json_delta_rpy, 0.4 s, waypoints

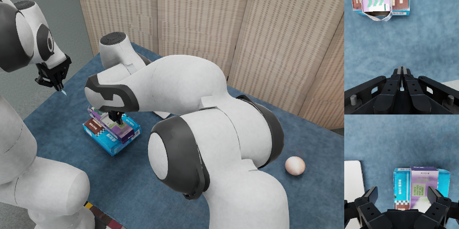R 379 310 124, 2 -2 -100, -99 15 -2, 85. L 322 591 149, 0 0 -100, -99 15 0, 1. Camera -62 -162 943, 51 34 -79, 56 -83 0

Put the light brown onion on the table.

{"right": {"position": {"x": 49.5, "y": -168.0, "z": 3.0}, "rotation": {"roll": 2.9, "pitch": 0.9, "yaw": 4.3}}, "left": {"position": {"x": 0.0, "y": 0.0, "z": 0.1}, "grip": 0.00}}
